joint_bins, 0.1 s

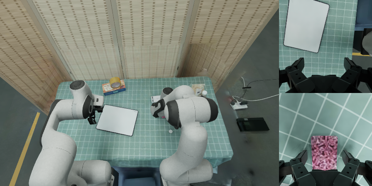R joints -1 21 4 -142 -5 163 120, 468 -215 16, -1 0 -100, -38 93 0, 73. L joints 1 -40 0 -154 -1 112 45, 322 249 308, -4 -1 -100, -100 -1 4, 85. Camera -107 -43 1251, 53 1 -85, -2 -100 -3

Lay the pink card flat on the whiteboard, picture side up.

128 128 128 128 128 128 128 219 128 128 128 128 128 128 128 255
